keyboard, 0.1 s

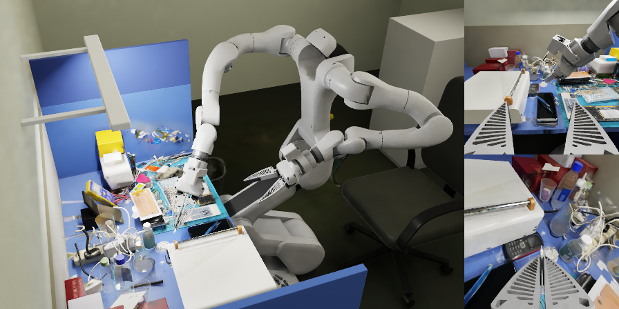R -191 1160 1261, -30 74 -60, -95 -24 19, 4. L 76 1066 1329, -86 39 -32, -34 1 94, 119. Camera 1228, 0 56 83, 100 0 0

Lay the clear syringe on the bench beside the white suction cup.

R> a2 f4 s1 i1 x4
